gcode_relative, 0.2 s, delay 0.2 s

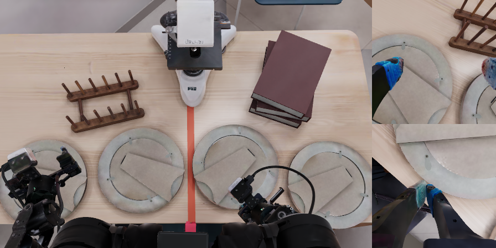R 117 -137 56, 27 26 -93, 68 -73 0, 0. L 231 348 153, 77 25 -59, 40 -91 14, 89. Camera 7 3 998, 34 1 -94, -2 -100 -1

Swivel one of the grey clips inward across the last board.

T1 G91 G1 X2.6 Y16.7 Z-8.9 A0.4 B0.1 C0.0 S0.0
T2 G91 G1 X-0.4 Y0.2 Z-0.3 A0.0 B0.1 C0.0 S89.7
